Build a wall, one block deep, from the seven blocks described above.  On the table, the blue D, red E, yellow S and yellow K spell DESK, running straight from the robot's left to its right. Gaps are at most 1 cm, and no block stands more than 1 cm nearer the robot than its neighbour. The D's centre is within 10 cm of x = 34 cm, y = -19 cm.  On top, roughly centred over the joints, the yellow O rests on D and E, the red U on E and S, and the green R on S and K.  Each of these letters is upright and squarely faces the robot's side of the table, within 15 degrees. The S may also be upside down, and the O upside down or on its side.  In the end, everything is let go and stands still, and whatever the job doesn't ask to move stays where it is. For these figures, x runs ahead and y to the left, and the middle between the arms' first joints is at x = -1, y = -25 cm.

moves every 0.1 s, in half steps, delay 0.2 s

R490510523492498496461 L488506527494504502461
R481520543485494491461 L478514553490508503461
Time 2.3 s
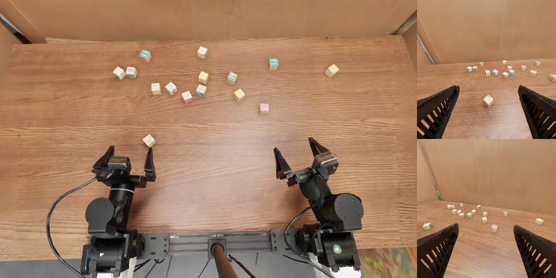C570 R555649298467502594594502533095 L449655297505512599600502495094

R483530539480496491483 L485524545485510504482
R482526542480496488500 L496524547484520505500
R478496553490496487500 L493496559493522508500
R475500568485494484500 L483498575491524507500
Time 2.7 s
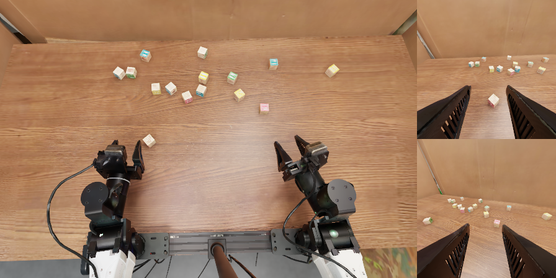C570 R552655303464513592593504536056 L444660304504520598600501496056

R483500552489496486500 L492486557496522508500
R482496555493496485500 L491478563499522508500
R477494561493494485500 L486472572502522509500
R473498575489494483500 L474478587500520510500
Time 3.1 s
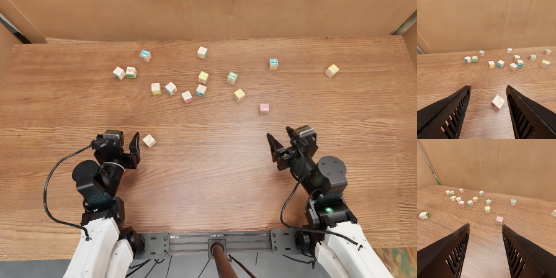C570 R549660311462527589592503539056 L441665312511531595599500489056

R479494557494496487500 L481474566503518510500
R479494560493494488500 L482476568503518510500
R475494568492494486500 L477480574500520510500
R469498580488492484500 L469488586495520509500
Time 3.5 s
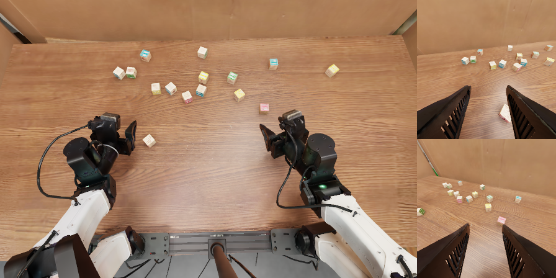C570 R545663320461538584591502541056 L437667323517537592598501482056

R474494561493492488500 L477482567500516510500
R477490564496492488500 L478476569503516510500
R472492571492492486500 L474480574500518510500
R466494583489490486500 L466484589497518510500
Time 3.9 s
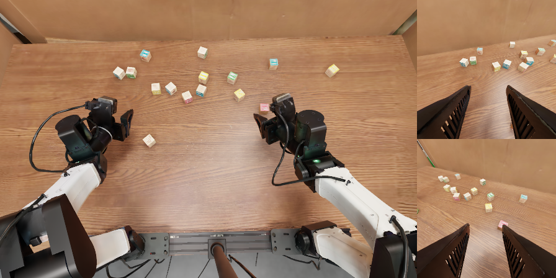C570 R541665329461548578590501544056 L434669334522543587597501475056

R471490569496492488500 L470478572502516509500
R472490571496492488500 L472474574505516509500
R470496572492490486500 L468474579502516509500
R466496583489490486500 L462476591502518509500
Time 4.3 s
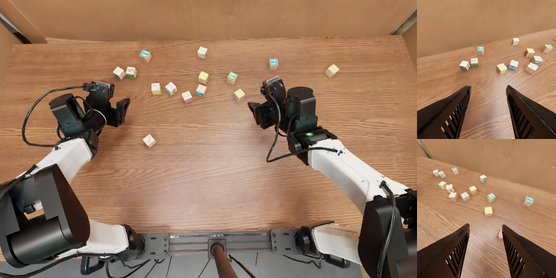C570 R537667340461558572588501547056 L429671345527550582595501469056

R471492569496492488500 L469474573505516509500
R471500566496492488500 L469474573505516509500
R471512564489490486500 L467476577502516509500
R469520570486490486500 L461476589500518510500
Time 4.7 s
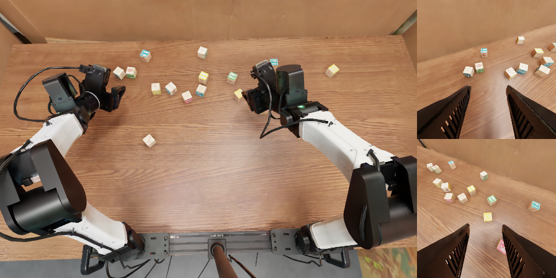C570 R533668350462566564586501551056 L425671356530555578593501463056

R475514558493492488500 L468476572505514509500
R479526545495492491500 L467482575505516509500
R485542532495494491500 L466492576498518507500
R487560528493494491500 L462500587496518508500
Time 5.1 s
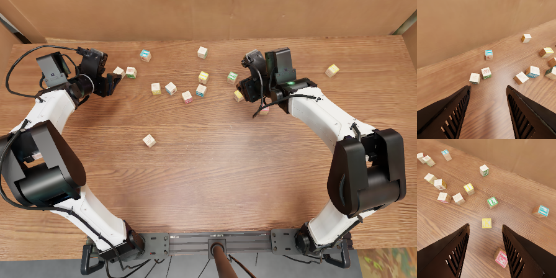C570 R529672358464574556585501553056 L420671368533560572590502457056

R488548520494494492500 L470496565503514508500
R492544509497494492500 L476512547505512506500
R494536505501496494500 L485526532504510505500
R495538504499496496500 L485538530502510503500
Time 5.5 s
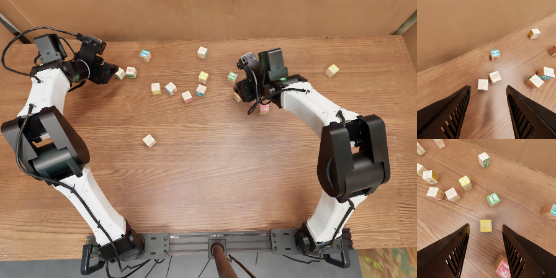C570 R529680360465579551584502555056 L416674378536566566587500451056

R498546497496496495500 L488538520500508500500
R498544494496496495500 L491528515503506500500
R498534494 L493514511506504501500
R499526496 L492508509507504499500
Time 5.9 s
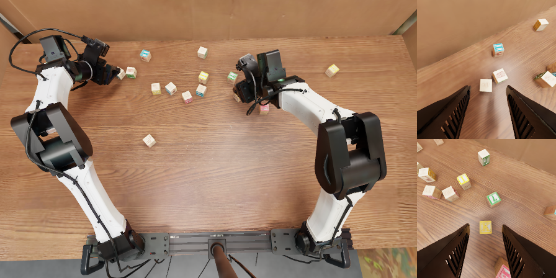C570 R528683360465579551584501555056 L415683381538569562586499449056

R498524497 L494512505504504499500
R498524497 L497520502
R498524497 L496524501
R499522496 L497526500
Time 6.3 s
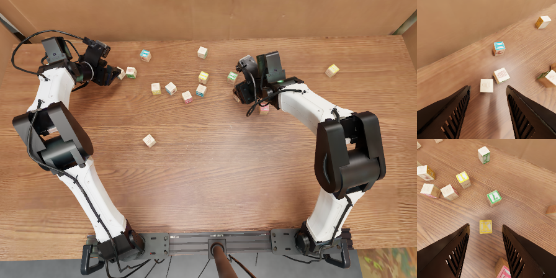C570 R528684360465579551583501555056 L415684381538569562585500448056

R499516496 L498528497
R500506500 L499526496
L498520497
L496516498
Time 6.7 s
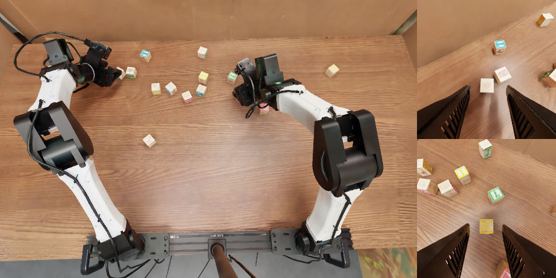C570 R528687360466580550583501556056 L415686381537568563585501448056

L497514500
L497514500
L497514500
L498512497
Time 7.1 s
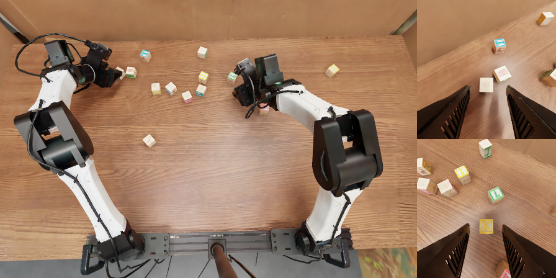C570 R528687360466580550583500556056 L415687381537568563585501448056

L499504498
hold
hold
hold
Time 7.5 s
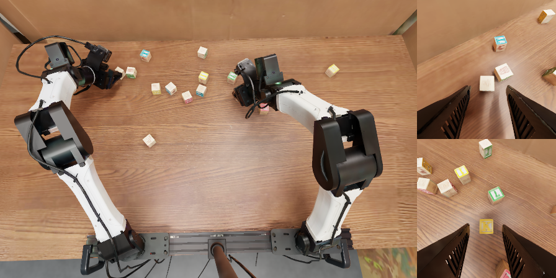C570 R528687360466580549583500556056 L414688381539568562585500447056

hold
hold
R498512504501498502500 L498514504499500498500
R498526507503494500500 L496526508
R500540503 L496536508
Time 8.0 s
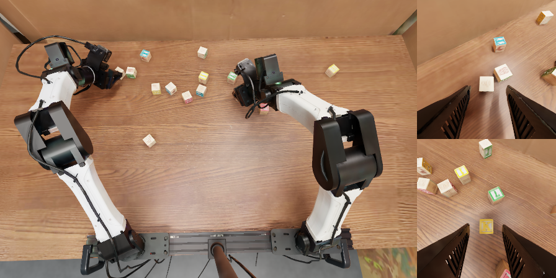C570 R528687360466580550583500556056 L414688381539567562585500447056

R502546496 L495528509
R503542490 L495512509
R504536489 L495506507
R504526489 L497510502
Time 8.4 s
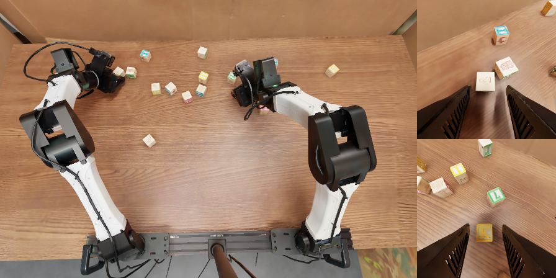C570 R527692362465578551582498558056 L415695381540568561585498447056

R504520489 L499514498
R504514492 L499510498
R504512492 L499506498
R504510492 L499504498
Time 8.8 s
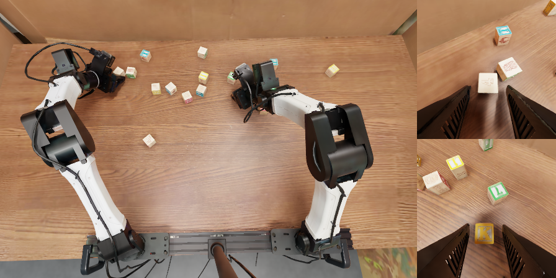C570 R527695362465579551582498558056 L414696382540567562585500447056

R504508492
R504508492
R502506493
R499502496498500501464 L499502498502500499464
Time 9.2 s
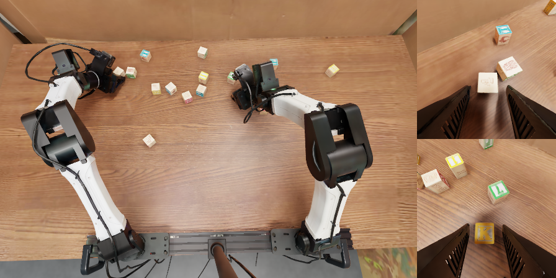C570 R528695361465579551581499558056 L414697382540567562585499447056

R498500497498500501464 L499502498502500499464
R498500497498500501484 L499502498499500498484
R499500498498500501492 L499502498499500498492
R499500498498500501492 L502500499500500500492
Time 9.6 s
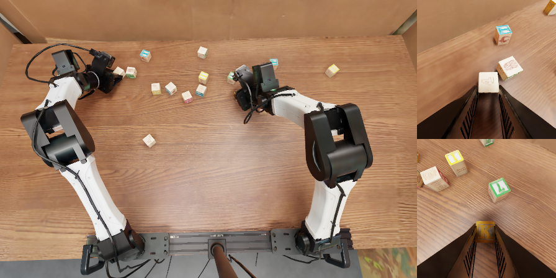C570 R528696361466579550581499558029 L414697382540567563584500446029

R499500498498500501492 L502500499500500500492
R496452508504500502490 L498454507504500502490
R494406518507500502490 L494406512508500504490
R495406519508500504490 L494406515508500504490
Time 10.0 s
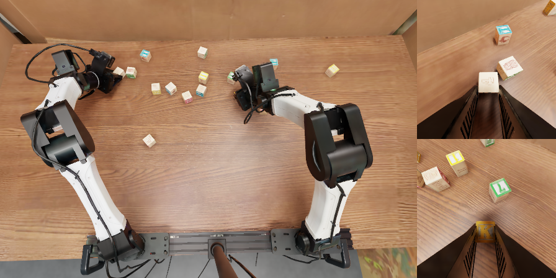C570 R527696360465579550581499558029 L414697382540567563584499446029

R494410531517500505490 L489410522513498507490
R492420532519500505490 L488412527517498509490
R493430526517500505490 L489418524517498509490
R493434526515500503490 L489418524516498508490
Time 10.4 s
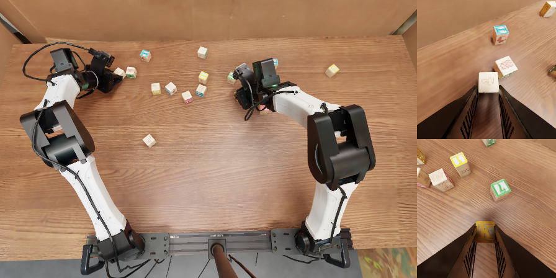C570 R528693359465581547581501559029 L415696380542568560584495446029

R493434526515500503490 L490418523516498508490
R494440525514500504490 L490422523516498508490
R497460515510500503490 L492440516512498506490
R499486506 L496470508505500503490
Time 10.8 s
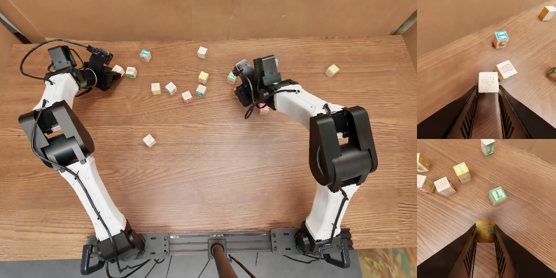C570 R527688361464579550581499559029 L414691382541567562584498446029

R502504499
R502508499 L503518498
R500508497 L502520496
R500508497 L502520496
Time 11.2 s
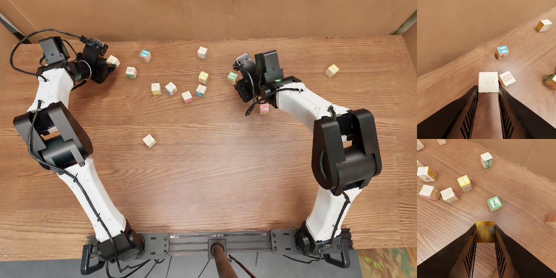C570 R526684363464577553581498559029 L413683384539564566584504446029

R502506499 L503518498
R500506497 L503516498
R500506497 L502516499
R502506499 L502516499
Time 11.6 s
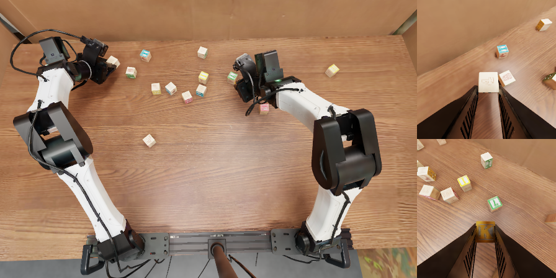C570 R526684363464577553581498559029 L413683384539565566584503447029

R500506500 L502516499
R502506499 L502514499
R503482495 L506490495
R505458491499502498490 L508462491499498498490
R520446477501506502490 L524450473500492500490
R531430468510508503490 L538440455504488502490
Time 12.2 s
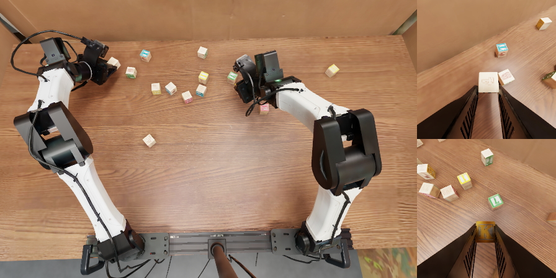C570 R527685361464579550581499559029 L413685383539566564584501446029

R536442461508510504490 L541436449504486502490
R547478447501514502490 L552442446504486499490
R556506438497516500490 L557460440504484499490
R561516429494518499490 L561478426498482497490
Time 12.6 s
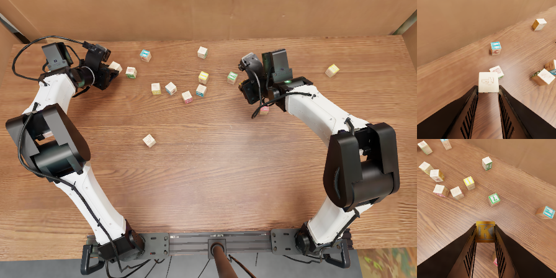C570 R530675356464577553582498558029 L417681377536566566587502451029

R547508450497516500490 L546482443498486497490
R547498453500516500490 L543478445499484498490
R552498446503516500490 L544478440502482499490
R562500433502520499490 L554480427502480499490
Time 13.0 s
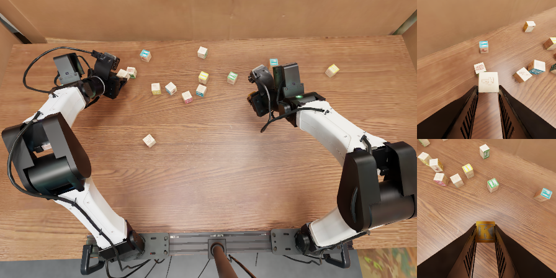C570 R537676346467578553584499554029 L426680367532566568590501457029

R551500452502516499490 L543480445502484499490
R550500453502516499490 L542482444499484498490
R553504445502518499490 L543486438500482500490
R561506432502520499490 L551488426500480500490
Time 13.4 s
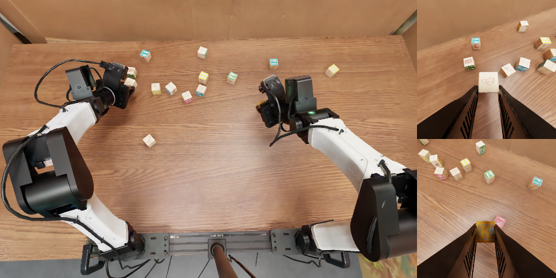C570 R543675338469578555586499550029 L433680359528566569593501462029

R547504453503516500490 L539484443502484499490
R547506453503516500490 L536488443502482499490
R551512445500516500490 L537490437502480499490
R558514431500518500490 L549494423502478499490
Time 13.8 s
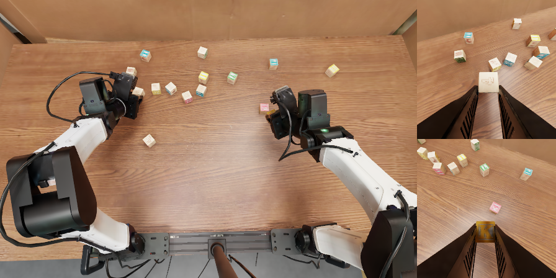C570 R550674329472576559589498545029 L441679349523567570595500469029

R543512448500514500490 L534490443502482499490
R541522445497512500490 L531492442502480499490
R543532438494512499490 L534496437502478499490
R551538426494512499490 L546498423502476499490
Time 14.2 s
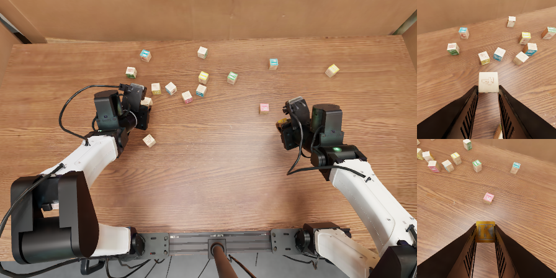C570 R558673321477574563593497538029 L448679340518567572597500475029

R535530444494508499490 L529496444502480499490
R524542456493504501490 L522496444503476500490
R519554459490502500490 L526500436503476500490
R521568455490504500490 L539504423502476499490
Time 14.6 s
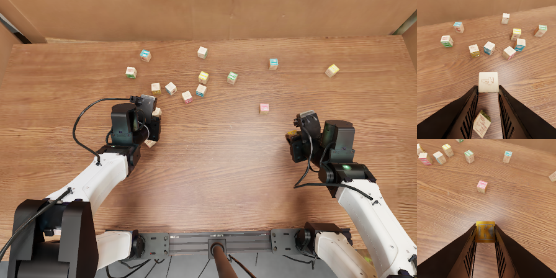C570 R565676313481575564595497532029 L457679331514568572598500481029

R515550468493502501490 L521500443502478499490
R507548474493502501490 L516508444502474499490
R502548483493500501490 L519518437500472500490
R501560479488500502490 L526524426500474500490
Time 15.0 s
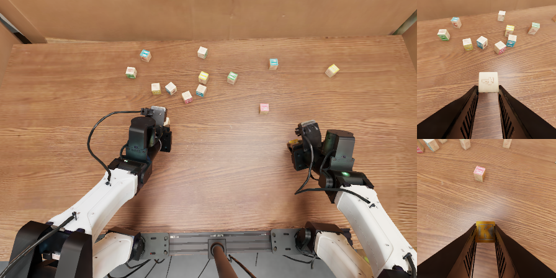C570 R568683308482577561595498530029 L465679322510568573599500486029

R501556476487500503490 L508516443503474500490
R501540479488500502490 L496520457504474499490
R500526484493502501490 L493526465503478500490
R502520486 L495532465503482500490
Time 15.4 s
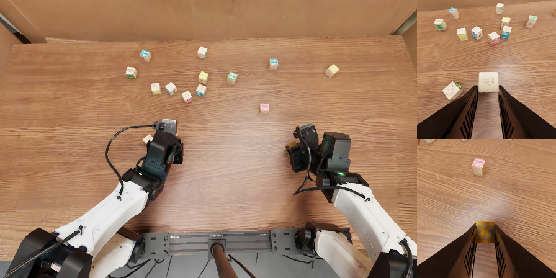C570 R568688307482578560595499530029 L472682313506569572600500493029

R502520486 L495532468501484502490
R502520486 L489532470501486502490
R502520486 L485528478501488502490
R500518487 L484528482501490502490
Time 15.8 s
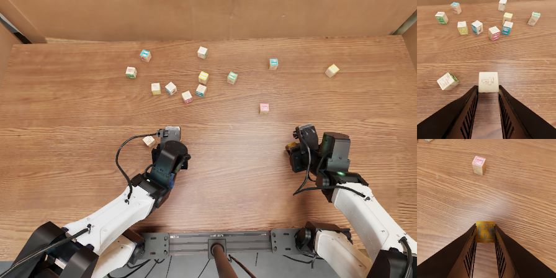C570 R568688307482579559595499530029 L474685310502568573600499498029

R501512492 L484528482500492503490
R502504496 L484528482501494504490
L484528482501494504490
L485524484499496506490
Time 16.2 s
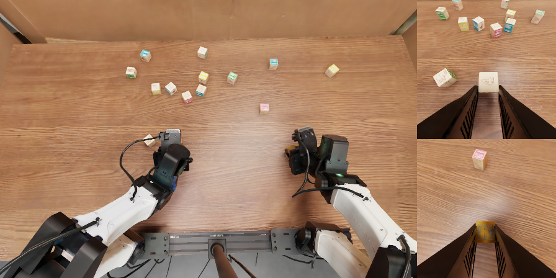C570 R568690306482580558595500530029 L474688309501568574600498501029

L484518482498496504490
L485512484
L486510486
L486510486
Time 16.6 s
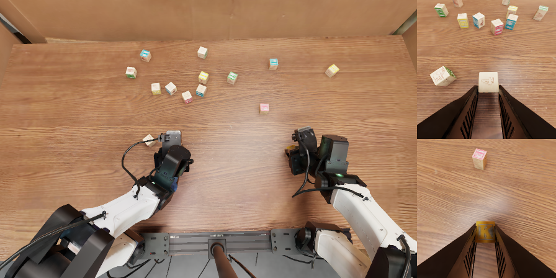C570 R568690305482580558595500530029 L474690309500568573600499501029

L485510484
L488506489
L493500495
L499494498
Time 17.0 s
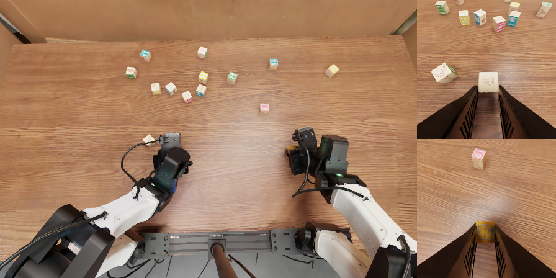C570 R568690305482580558595500530029 L473692307499568573600500502029

L500494500
L500494500
hold
hold
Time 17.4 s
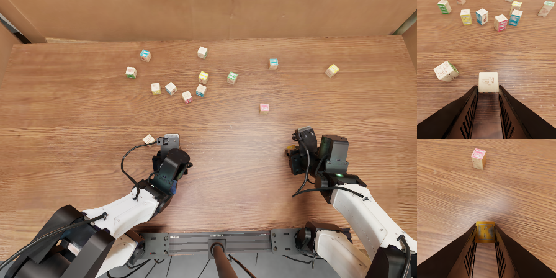C570 R568690305482580558595500530029 L472692307498568573600500503029

hold
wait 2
R501512502 L504510502
R501522502 L505520503
R501530502 L503530500
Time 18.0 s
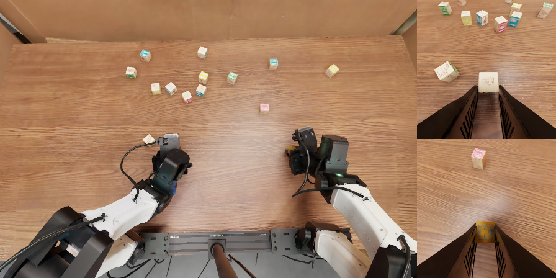C570 R568690305482580558595500530029 L472691307498567574600500503029

R500532497 L496540495495500504490
R502524499 L495532494495500504490
R502516499 L495526494495500504490
R501510502498498501528 L496518495
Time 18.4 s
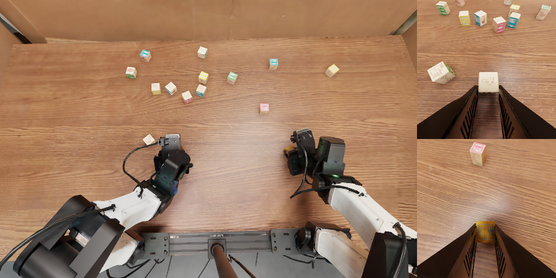C570 R568694306482579558595500530029 L473694308499566575600498503029

R501506502500498500528 L498514497
R501504502500498500516 L498512497
L498512497
L499510498
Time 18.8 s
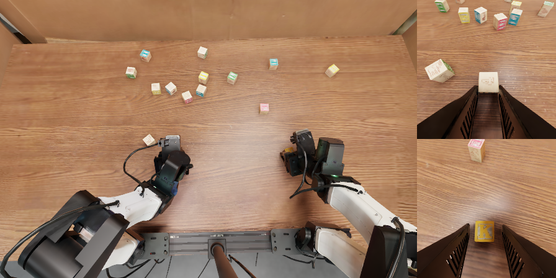C570 R568696305482580558596500529055 L473695308499566575600499503029

L499506498
hold
hold
hold
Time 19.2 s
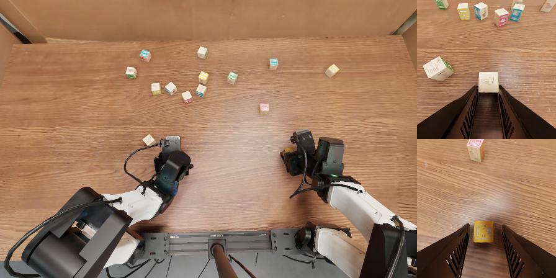C570 R569696306483580557596500529055 L472696307498567574600500503029

hold
R498470507503500500500 L500500500498500501528
R501440514506500501500 L500500500498500501528
R504408530513500500500 L500500500500500500516
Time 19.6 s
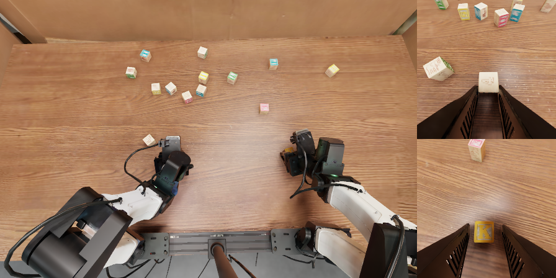C570 R568696305482580557595500530055 L472696307498567574600500503034

R504408547520500499500
R503436536517500499500
R502468519507500499500
R502478512
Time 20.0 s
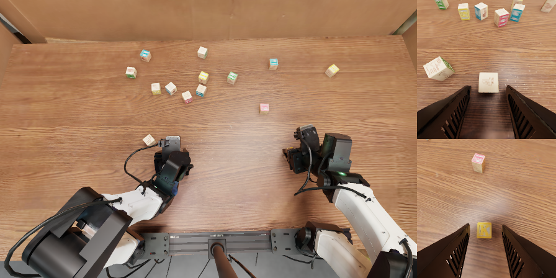C570 R569688307482579559595500530055 L472696307498567574600500503055

R501476514506500498500
R502468516503500498500 L505470506502500499500
R501462514499500496500 L510440513505500496500
R501456517499500496500 L521402529514500492500
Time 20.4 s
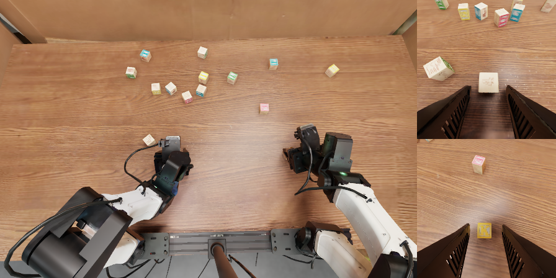C570 R568687306481580558595500530055 L472697307497568573600501503055

R502464516 L528402542520500487500
R506470513490502490500 L520434532515498490500
R503476508473502486500 L511468520508498494500
R504478512466502483500 L508478514506498495500
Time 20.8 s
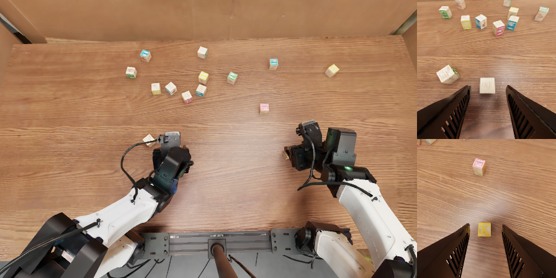C570 R568684306481582554595502530055 L473688308498567574600500502055

R508484514464504480500 L510476515506498495500
R510488510463504479500 L504464525506504495506
R510490510463504479500 L500450536505512496506
R510488510463506479500 L495450558503528498500
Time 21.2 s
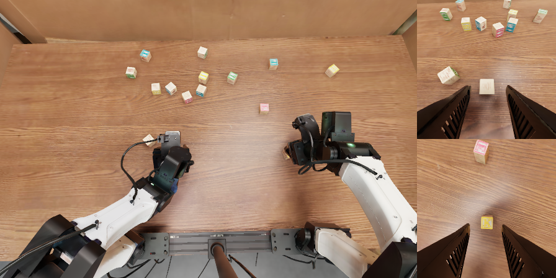C570 R568682305485592536595503532055 L473688308498567574600500502055

R510490510463506479500 L489460573500542500500
R510486513464506477500 L491474579497556502500
R510484515464504477500 L497486579494566505500
R508480519467504478500 L502490577495572507500
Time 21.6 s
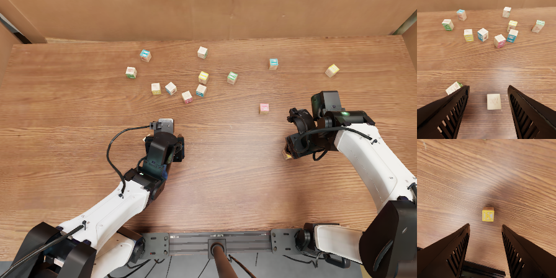C570 R568681304493599507595505532055 L468682317503567574600500497061

R506478523468504479500 L504488576497574505500
R506478523467504478500 L502484577498574504500
R506478523467502478500 L499480580501572502500
R505488516467502478500 L499474582506570501500
